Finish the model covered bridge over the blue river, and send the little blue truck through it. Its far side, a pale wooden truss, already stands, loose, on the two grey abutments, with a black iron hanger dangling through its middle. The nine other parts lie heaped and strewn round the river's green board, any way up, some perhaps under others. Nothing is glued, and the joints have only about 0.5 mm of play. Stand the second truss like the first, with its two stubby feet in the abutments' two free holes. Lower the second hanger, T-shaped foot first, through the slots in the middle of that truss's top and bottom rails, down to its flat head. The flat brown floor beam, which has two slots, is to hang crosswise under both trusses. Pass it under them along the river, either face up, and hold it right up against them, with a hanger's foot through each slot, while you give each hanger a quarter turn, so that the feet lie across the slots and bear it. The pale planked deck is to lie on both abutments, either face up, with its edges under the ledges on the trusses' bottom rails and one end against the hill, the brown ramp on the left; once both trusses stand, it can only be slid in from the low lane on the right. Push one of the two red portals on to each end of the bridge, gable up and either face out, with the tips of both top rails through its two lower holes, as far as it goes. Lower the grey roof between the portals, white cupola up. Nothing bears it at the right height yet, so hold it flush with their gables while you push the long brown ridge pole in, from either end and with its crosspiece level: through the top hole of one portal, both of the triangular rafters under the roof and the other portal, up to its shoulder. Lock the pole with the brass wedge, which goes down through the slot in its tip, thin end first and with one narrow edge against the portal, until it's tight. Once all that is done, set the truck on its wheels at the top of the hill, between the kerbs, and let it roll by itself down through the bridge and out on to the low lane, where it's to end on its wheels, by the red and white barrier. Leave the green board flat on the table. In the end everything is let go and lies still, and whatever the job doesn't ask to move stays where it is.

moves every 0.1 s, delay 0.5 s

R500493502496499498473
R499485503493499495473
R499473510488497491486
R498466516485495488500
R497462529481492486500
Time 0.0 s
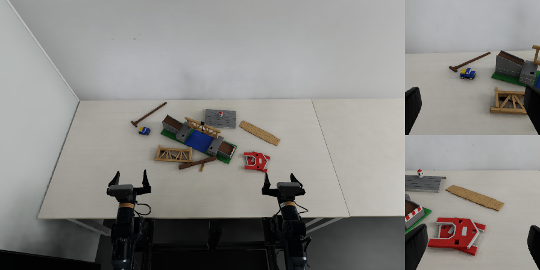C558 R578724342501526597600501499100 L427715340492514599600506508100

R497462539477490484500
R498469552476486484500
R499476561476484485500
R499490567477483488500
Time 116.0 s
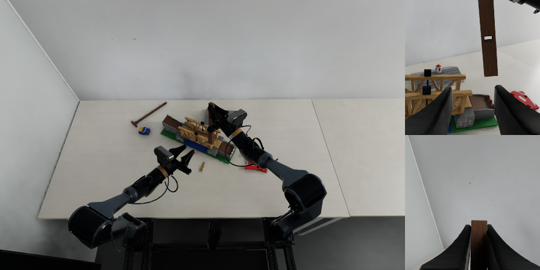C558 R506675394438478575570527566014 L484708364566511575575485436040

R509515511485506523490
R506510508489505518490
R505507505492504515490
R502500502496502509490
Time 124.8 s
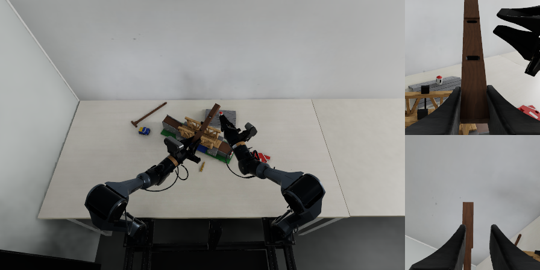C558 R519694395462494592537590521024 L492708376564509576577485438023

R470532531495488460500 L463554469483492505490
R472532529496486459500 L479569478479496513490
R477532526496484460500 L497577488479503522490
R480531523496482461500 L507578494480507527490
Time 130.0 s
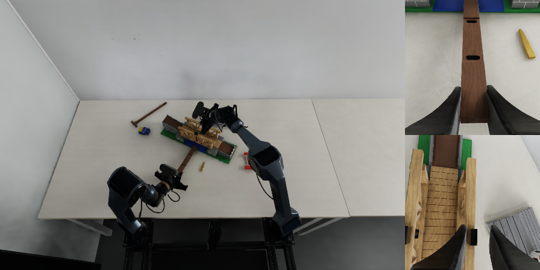C558 R497731416458580543543475587023 L470759358535560572590501456023

L506500510
L506500510502501498490
L506500510
L506501511503500498490
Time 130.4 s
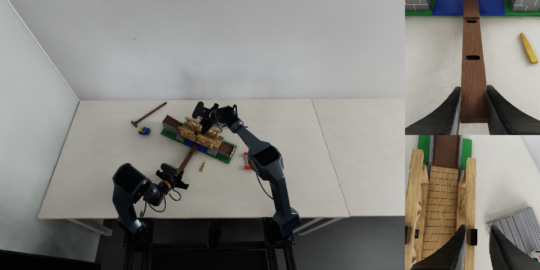C558 R497731416458580543543475587023 L470759360535558573590501456023

L506500510
L506500510
L506500511
L505500510
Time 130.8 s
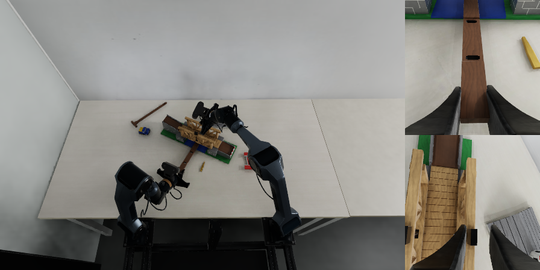C558 R497731416458580543543475587023 L472760362536557574590501456023

L505500510502500499490
L505500511
L505500510503500499490
L506501510
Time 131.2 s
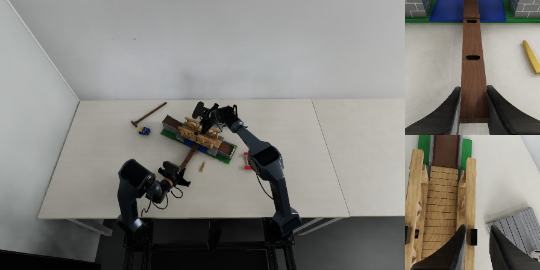C558 R497731416458580543543475587023 L473761364536556575590501456023

L506501511503500499490
L505500510
L505500510
L505500511502500499490
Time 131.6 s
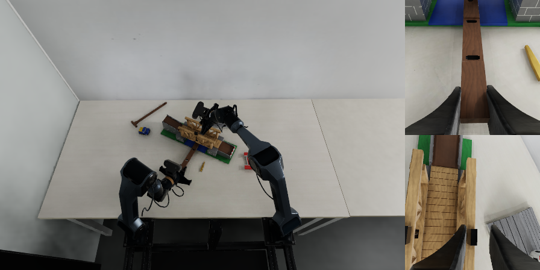C558 R497731416458580543543475587023 L474761366536555575590501456023

L505500510
L506500510503500499490
L506500511
L506500510
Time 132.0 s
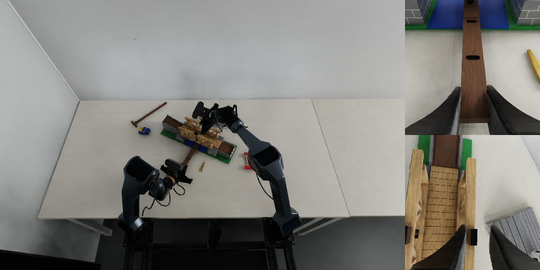C558 R497731416458580543543475587023 L475762369537554576590501456023

L505500510
L505499511
L505499511
L505499511
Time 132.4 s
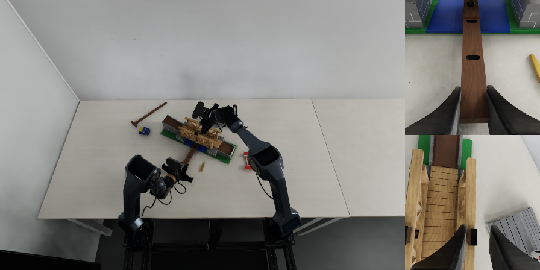C558 R497731416458580543543475587023 L476762371537552577590501456023

L506500510
L505501510
L505501510
L505501510
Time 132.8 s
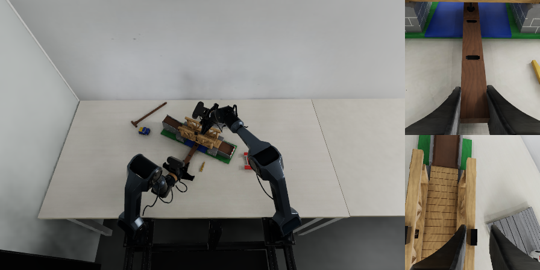C558 R497731416458580543543475587023 L477762373537551578590501457023

L505500510
L506500510
L506500511
L505500510
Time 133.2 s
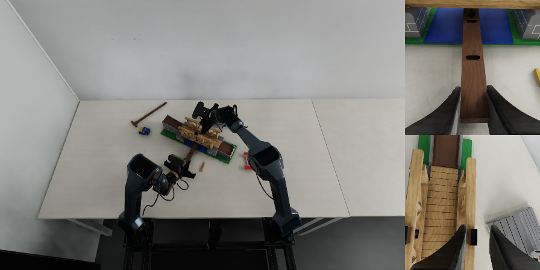C558 R497731416458580543543475587023 L478762376537551578590500457023

L505500510
L505500510
L505500510
L505500511501501500490
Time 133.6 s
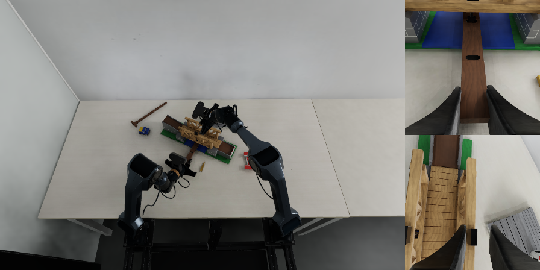C558 R497731416458580543543475587023 L479763378537551578590500457023

L505500511
L505500510
L506500510
L506500511
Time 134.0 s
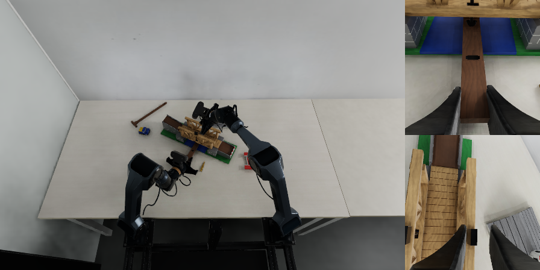C558 R497731416458580543543475587023 L481763380537551578590500457023

L505499510
L505499510
L505500511
L505500511
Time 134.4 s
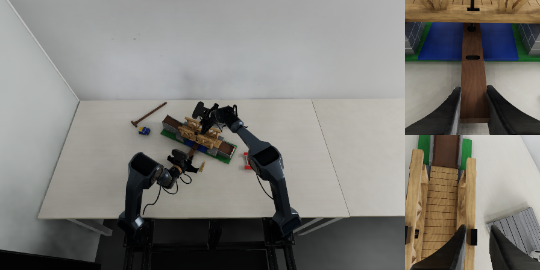C558 R497731416458580543543475587023 L482763383538551578590500456023

L505499510
L506499510
L505499510
L505499511
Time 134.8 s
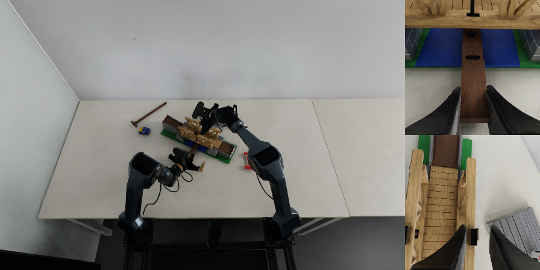C558 R497731416458580543543475587023 L483763385538551578590500456023

L505499511
L505499511
L504499508
L503500505
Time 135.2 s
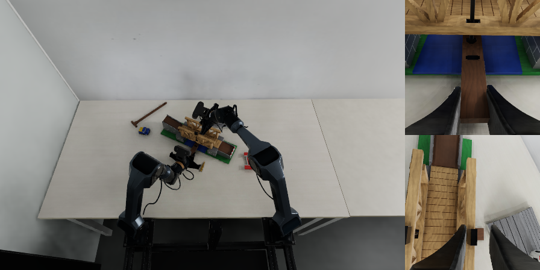C558 R497731416458580543543475587023 L484763387538551577590500456023

L502500504
L502499504
L502499504
L502499504
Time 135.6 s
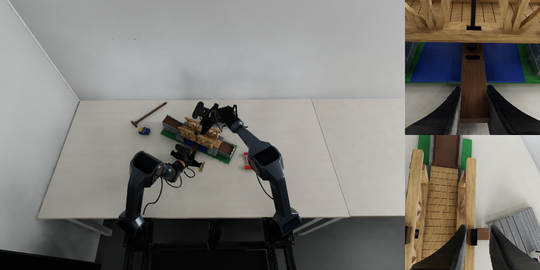C558 R497731416458580543543475587023 L485763390538551577590500457023

L502499503
L501499502
hold
hold
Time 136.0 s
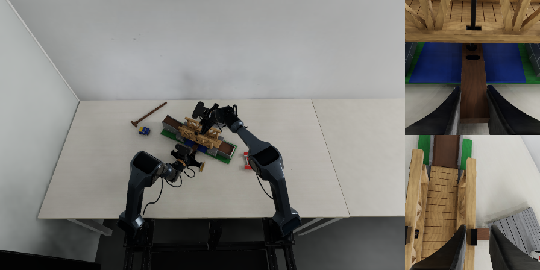C558 R497731416458580543543475587023 L485763390537551577590500457023

hold
hold
L500499499503500499490
L500498499505501499490
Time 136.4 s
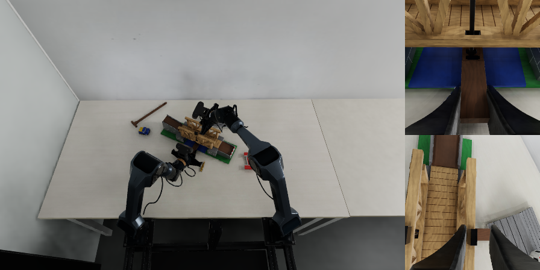C558 R497731416458580543543475587023 L486763391538551578590500456023

L500496499504500499490
L499495498
L499495497
L498494497
L498493497
L498493497
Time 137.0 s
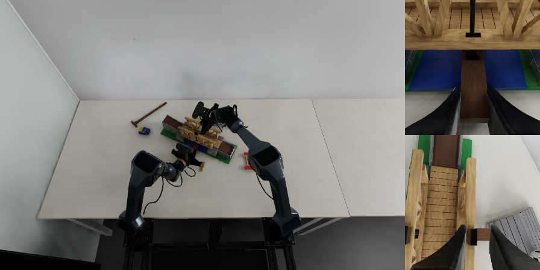C558 R497731416458580543543475587023 L486763391538549579590501456023

L498492498
L498491498
L499490498
L499489498
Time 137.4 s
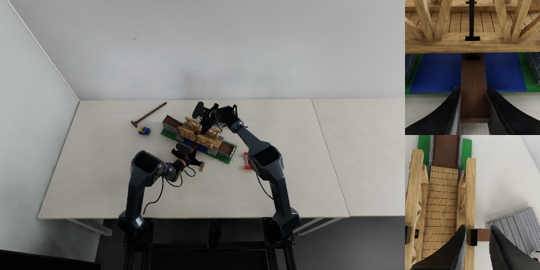C558 R497731416458580543543475587023 L486762392538548579590502456023

L499490499
L498490499
L499490499
L499490499
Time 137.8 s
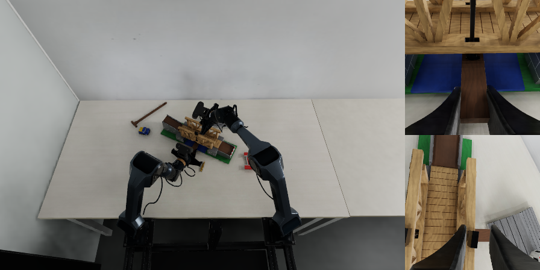C558 R497731416458580543543475587023 L486761391538548579589502455023

L499491498
L499492499
L499493499
L499493499
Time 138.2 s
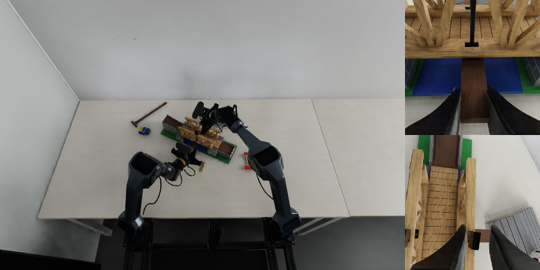C558 R497731416458580543543475587023 L486759391538548579589502455023

L499493499
L499493500
L499494500
L499496501
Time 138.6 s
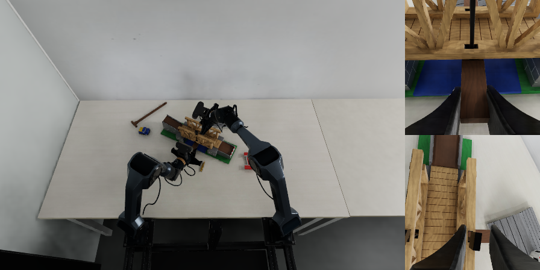C558 R497731416458580543543475587023 L486759391538549578589502455023

L499497501
L500498501
L500498501
L500498501
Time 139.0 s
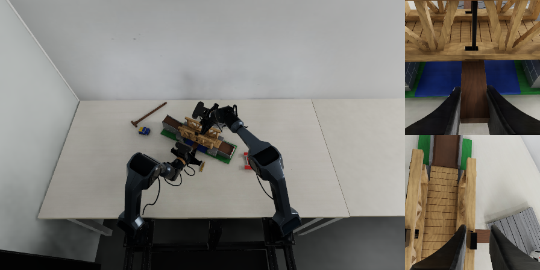C558 R497731416458580543543475587023 L486758391538548579589502455023

L500498501
L500498501
L500498501
hold
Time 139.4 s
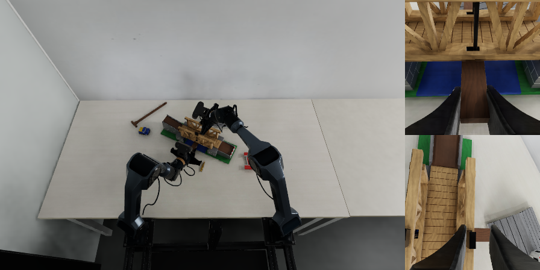C558 R497731416458580543543475587023 L486758391538548579590502456023

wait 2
R502501498
R503503497
R503506497
R502506499
R500504500
R499503501
R498504500
R498504500
R498503499
R498501499
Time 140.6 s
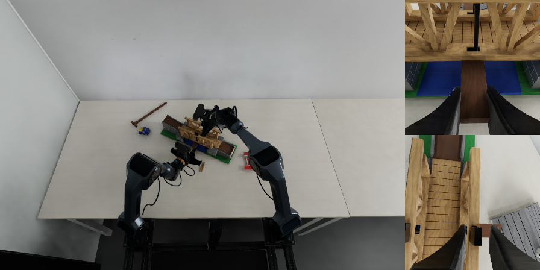C558 R498735415459581542543476587023 L485758391538548579590502456023

R498500499
R497499499
R497499499
R498499499
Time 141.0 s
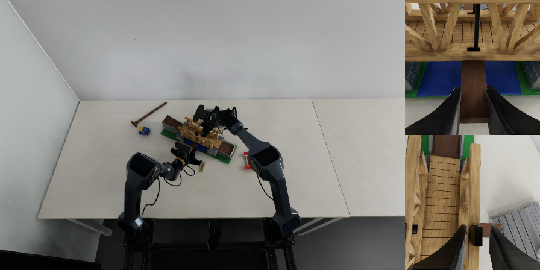C558 R498736415460581543543475587023 L485758391538548579590502456023

R498499499
R498499499
R498498500
R499498500
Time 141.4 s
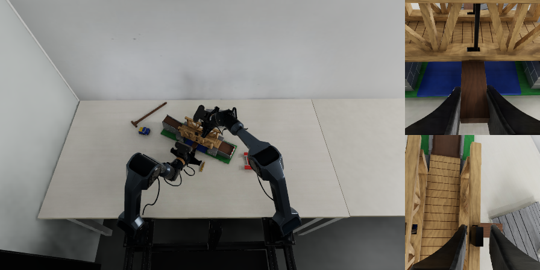C558 R498737415459581543543475587023 L485757391538548579590502456023

R499498500
hold
hold
hold
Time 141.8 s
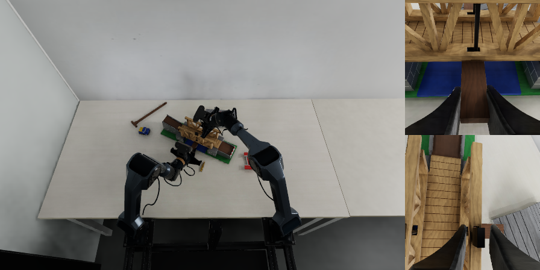C558 R498737415459580543543476587023 L485757391538548579590502456023

R500499500500499500486
R500499500500499500486
R500499500500499500494
R502500502
R502500502
R502500502
R502500502
